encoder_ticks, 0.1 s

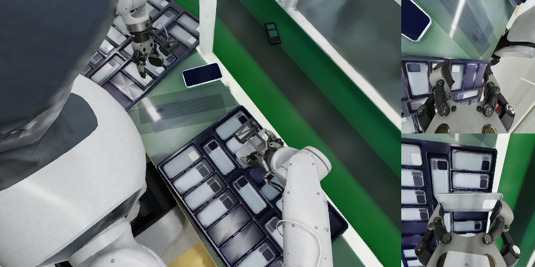R joints 0 -32 -10 -101 -36 -45 33, 405 -155 141, 6 49 -87, 99 10 12, 111. L joints 59 -14 -46 -106 2 -42 -66, 269 288 125, -18 -48 -86, -83 -40 40, 70. Camera 157 -210 889, 16 25 -96, 83 -56 0
2045,1680,1938,899,1642,1541,2422,111,2720,1892,1523,841,2067,1566,1297,70

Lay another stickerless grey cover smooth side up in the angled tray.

2011,1705,1957,880,1594,1549,2310,121,2692,1842,1525,902,1961,1563,1258,70
